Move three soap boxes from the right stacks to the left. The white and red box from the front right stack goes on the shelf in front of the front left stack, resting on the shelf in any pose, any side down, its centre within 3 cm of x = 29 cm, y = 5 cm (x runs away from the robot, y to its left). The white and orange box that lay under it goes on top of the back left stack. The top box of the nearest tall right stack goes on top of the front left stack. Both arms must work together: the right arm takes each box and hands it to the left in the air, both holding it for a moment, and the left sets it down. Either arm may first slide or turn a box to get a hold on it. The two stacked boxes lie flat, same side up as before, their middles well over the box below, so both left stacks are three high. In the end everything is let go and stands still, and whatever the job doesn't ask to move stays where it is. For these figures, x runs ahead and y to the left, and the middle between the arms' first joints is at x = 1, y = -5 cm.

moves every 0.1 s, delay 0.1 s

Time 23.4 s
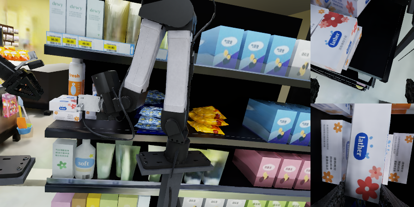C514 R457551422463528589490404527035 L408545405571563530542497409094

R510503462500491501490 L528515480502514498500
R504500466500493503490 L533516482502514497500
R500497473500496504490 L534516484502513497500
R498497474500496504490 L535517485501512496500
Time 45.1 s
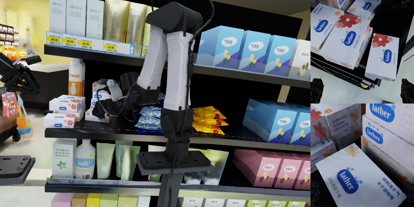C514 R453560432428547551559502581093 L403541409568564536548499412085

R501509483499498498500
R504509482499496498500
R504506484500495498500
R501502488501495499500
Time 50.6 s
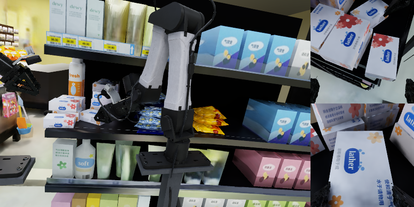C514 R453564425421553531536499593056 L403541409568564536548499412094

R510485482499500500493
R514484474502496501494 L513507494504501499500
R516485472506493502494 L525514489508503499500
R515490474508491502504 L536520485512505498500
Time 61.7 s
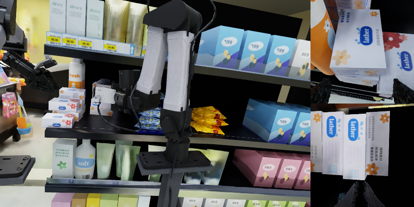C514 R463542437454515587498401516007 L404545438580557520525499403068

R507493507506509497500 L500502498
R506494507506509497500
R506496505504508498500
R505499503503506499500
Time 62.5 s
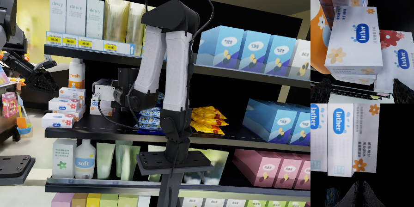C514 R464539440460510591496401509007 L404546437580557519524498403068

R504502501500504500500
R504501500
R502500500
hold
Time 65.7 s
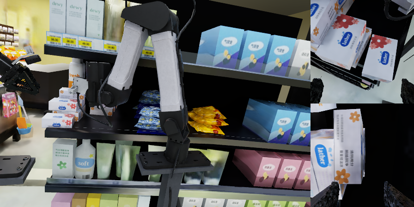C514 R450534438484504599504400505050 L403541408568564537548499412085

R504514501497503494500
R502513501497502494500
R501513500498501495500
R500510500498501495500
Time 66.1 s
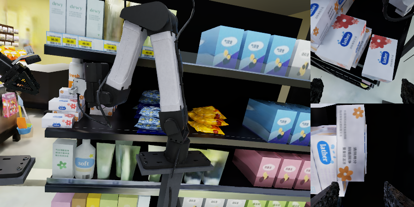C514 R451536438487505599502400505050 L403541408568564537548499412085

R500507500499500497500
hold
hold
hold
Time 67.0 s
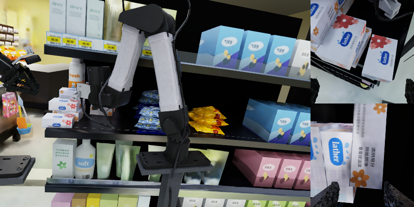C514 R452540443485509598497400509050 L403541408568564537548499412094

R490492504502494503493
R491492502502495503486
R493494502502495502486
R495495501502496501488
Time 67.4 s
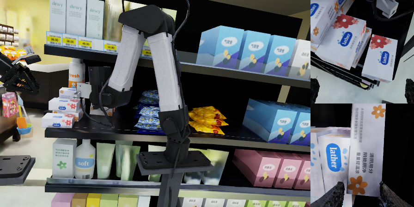C514 R451540444482509598498400508036 L403541408568564537548499412094

R496496501501496500494
R496496501501497501495
R497496501501497501495
R498496500501498501495
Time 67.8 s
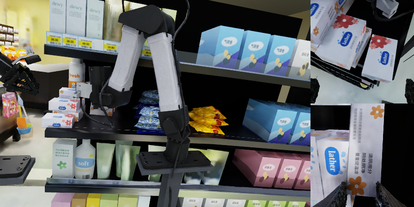C514 R450540444480508598497400508032 L403541408568564537548499412094

R500497500501499501505
R501497500
R502497500
R503498500
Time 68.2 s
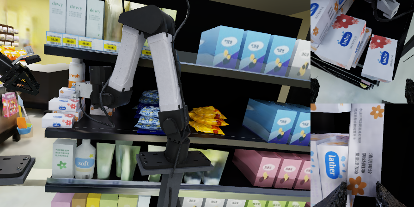C514 R449539444477508597497400508032 L403541408568564536548499412094

R505494495502502502500
R508491489504502502500
R511490475505499502500
R515488464506498503500
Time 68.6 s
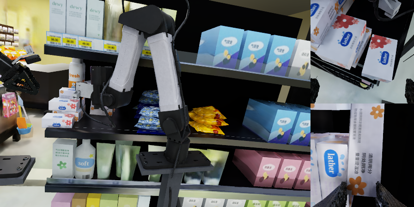C514 R450539443477507597497400506032 L403540408568564536548499412094

R516484456506497505500
R513483469505499505500
R511483469503497503500 L512506496500503495500
R510483467501494502500 L524511492501506491500
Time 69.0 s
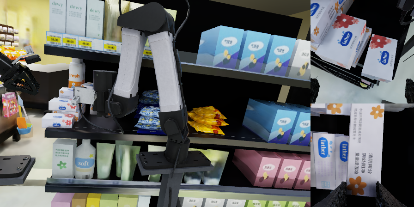C514 R452540431469504595496400503032 L403540408568564536548499412094

R511485462500492501500 L530513489501507489500
R507493461498489498500 L540516485502509486500
R506505464496488494500 L543515486504510484500
R506512470495490492500 L538512489505509486500
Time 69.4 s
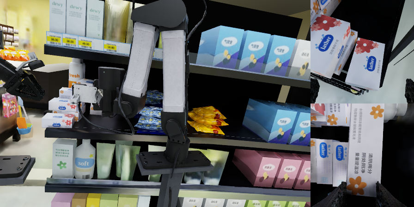C514 R453535419458503591497400502032 L410545404575559529542490410094

R503516472494489491500 L535512491507508486500
R500517474494489491500 L532510493508507488500
R499517475494489491500 L530510493508506488500
R499516479495490492500 L526508495508505489500
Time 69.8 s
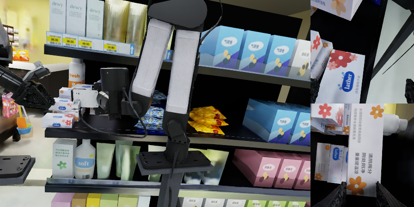C514 R454538411448509585489401504032 L421550400584549521533484407094

R499516482495491493500 L517504498508503492500
R499516484495492493500 L511500500508501495500
R498514485495493494500 L507498501507500496500
R499511487495494495500 L506498500506500497500
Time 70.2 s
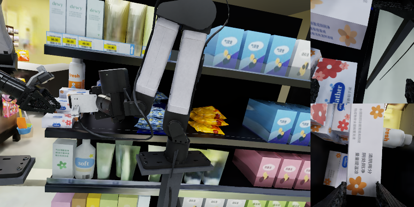C514 R452541406441515579482402506032 L425552399587544520529484406094

R499510488496495496500 L506498499506500497500
R499509489496495496500 L506499499505500497500
R499509489496495496500 L505498500505500498500
R500507490496496497500 L502498501504500499500
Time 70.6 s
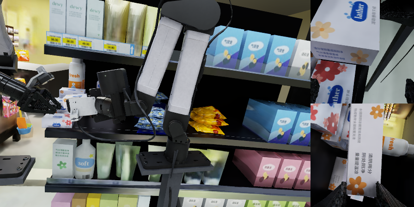C514 R451543403438520575477403507032 L426552399588542521529486405094

R500504492497498499500 L501498501
R501502494
R502501496
R502501497
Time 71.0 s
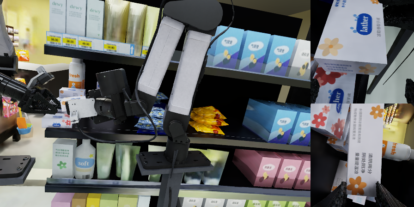C514 R450545402436522573475403508032 L426552399589540522529488405094

R502501497
R502501497
R502500498
R502499500
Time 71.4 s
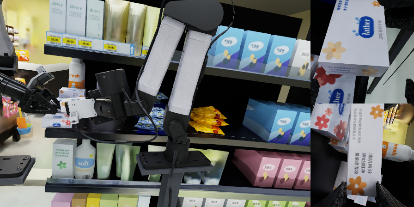C514 R450545401435523573475404509032 L426552399589540522529488405094

R502500501
R502500501
hold
hold
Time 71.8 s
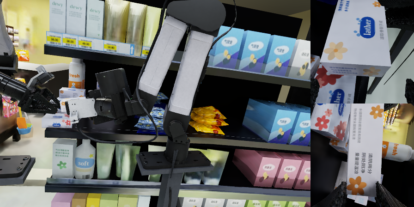C514 R450545401435524573476403510032 L426551399589541522529489405094

hold
hold
L505498503500501502494
L510496505500502503494
L512495507501502504494
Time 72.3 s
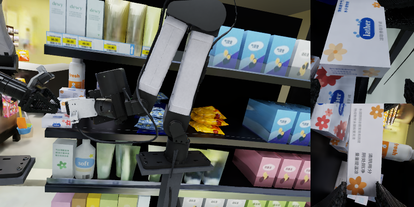C514 R451545401436524573476404510032 L427551399589541522528490405090

L507497506
L504500506499499502489
L504501506499498502490
L506500506499499503494
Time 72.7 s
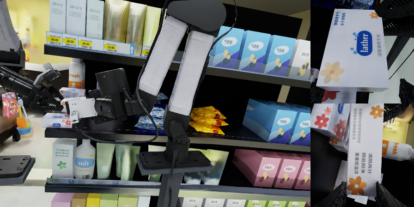C514 R451545401436523573476403510032 L431549401588543520526492404079

L506499507500499503500
L505499508500499503500
L503501507499499503500
L501502505499499503494
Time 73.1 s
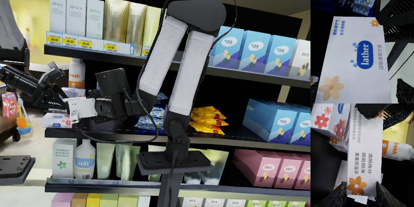C514 R451545401436523573476403510032 L433548402587544520526493404076

L499502504499499503494
L498503503500499503493
L498503503500499502495
L498504502
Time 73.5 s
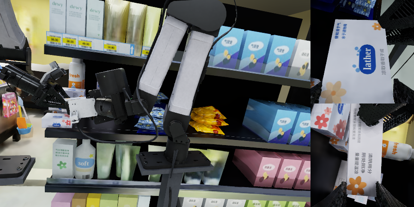C514 R451545401436523573476403510032 L434547402587544521526493404067

L498503501
L498503501
L498503501
L499502501499500501494
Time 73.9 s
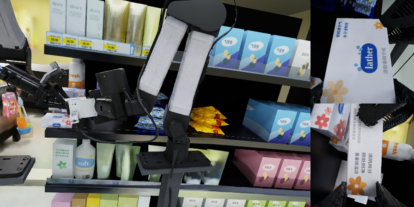C514 R451545401436523573476403510032 L433548403587545521527493404065

L499501501500500501494
L500501501500500501490
L500500500499500500493
L500500499499500500495
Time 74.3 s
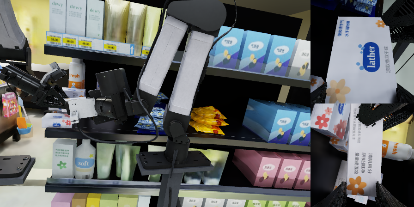C514 R451545401436523573476403510032 L433548403586546521527494404057

hold
hold
hold
R499500500500499500528 L500500499499500500494
R499500500500499500528 L500500499499500500494
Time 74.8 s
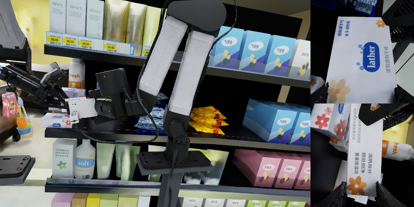C514 R451545401436523573476403510037 L433548403586546521527494404055

R499500499500499499517 L500499500500500499494
R499501499 L501497501500500498505
R499502499 L501497501
R500503499 L501497501
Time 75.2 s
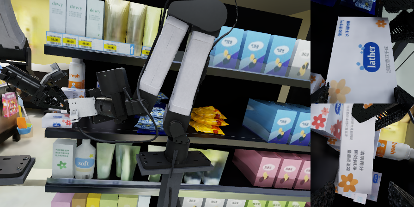C514 R451544401436522573477403509059 L433549403585548521527493404054

R509501488 L495497499
R518497478 L490496498
R521498478 L478496507502498500500
R522505487499504496500 L466497517504495502500
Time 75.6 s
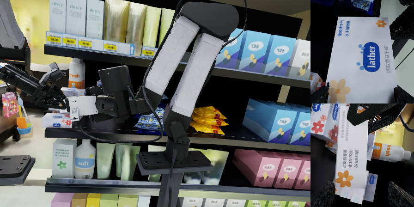C514 R452540396432520570480402508059 L432548402586548520527492404054

R520514498500506493500 L465499520504494503500
R517516501500506492500 L466497520503495504500
R513513503500505494500 L467493520501495505500
R510510504500504496500 L469492520501495505500
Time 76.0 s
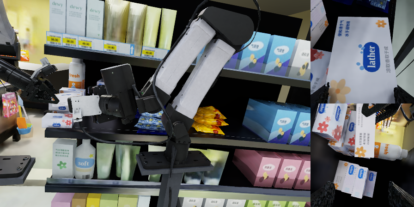C514 R455540393433521571478403509059 L421546408583549529534497406054

R508508503500503497500 L476499527499497507500
R507508503500503497500 L484508533495498508500
R507507503500503497500 L489513532494498507500
R506506502500502498500 L493518524495498505500
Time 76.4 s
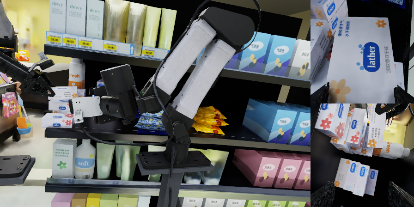C514 R456541393434522572477403509059 L414543417578553532538500407054

R504505501 L494521517497498503500
R502503500 L493518513499499503500
L494512512501499503500
L495507511502500503514
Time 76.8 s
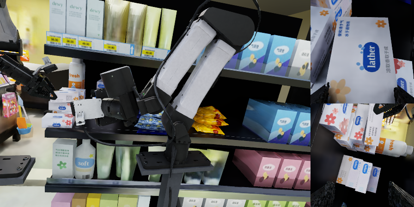C514 R457542394436523573476403509059 L414547420577556530539495408054

L495505510503500503514
L495505510503500503509
L495506509502500503500
L496506507502500503500
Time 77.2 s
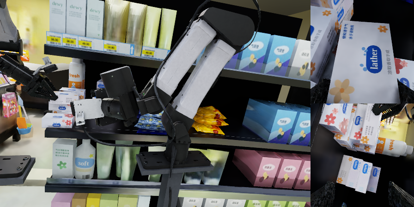C514 R457542394436523573476403509059 L413547421577556531539497408067

L497506505
L485500497
L473494490
L469491486
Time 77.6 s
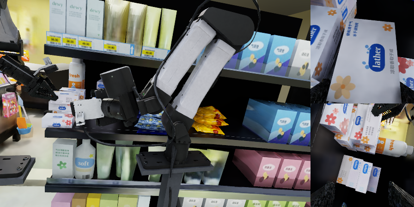C514 R457542394436523573476403509059 L412548423576557532539499408068

L474489476497498502517
L487490469495497502517
L496490468494498502508
L501486468496498502500
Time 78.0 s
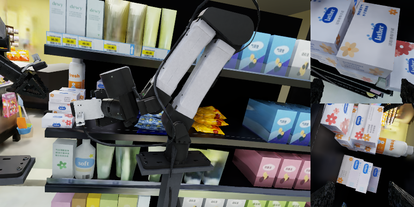C514 R457543394436523573475404509059 L403546420573559535543500410084

L502484471497498503500
L504486472497498502500
L504488474497498501500
L504490475496498501500
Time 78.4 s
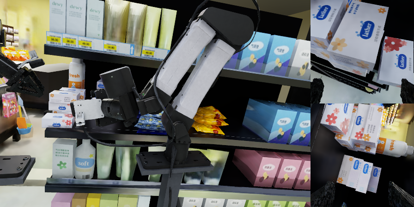C514 R457543394436523573475404509059 L402544416570562536545501411084

L504490476496498501500
L504490476496498500500
L504490477496497500500
L504492480496498499500
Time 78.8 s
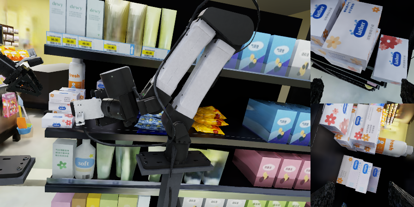C514 R457542394436523573476403509059 L402542413568563537546502411084

L505494482496498499500
L505494484496499498500
L505494484496499498500
L505494485496499498500
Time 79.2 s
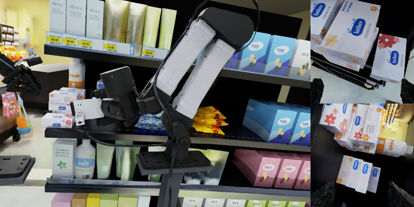C514 R457542394436523573476403509059 L402542412568564536546501411084

L504495487497499499500
L503496491
L502499495
L501501498
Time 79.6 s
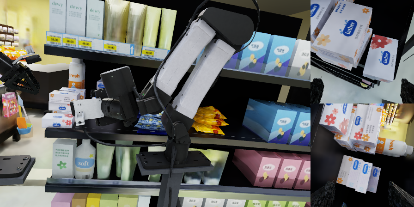C514 R457542394436523573476403509059 L403540409568564536547499412084

hold
hold
hold
hold
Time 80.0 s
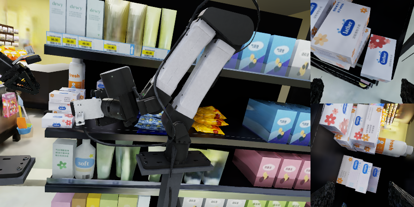C514 R457542394436523573476403509059 L403541408568564535547498412084

hold
hold
hold
hold
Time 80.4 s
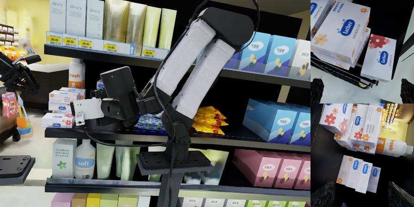C514 R457542394436523573476403509059 L403541408568564535547498412084

hold
hold
hold
hold
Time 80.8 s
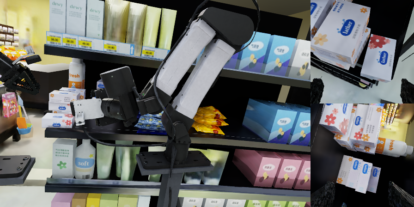C514 R457542394436523573476403509059 L403541408568564535547498412084

hold
hold
hold
hold
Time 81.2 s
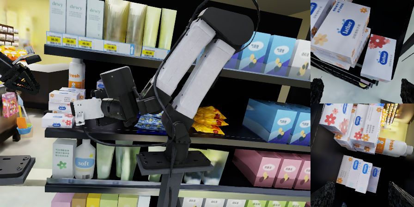C514 R457542394436523573476403509059 L403541408568564535547498412084

done
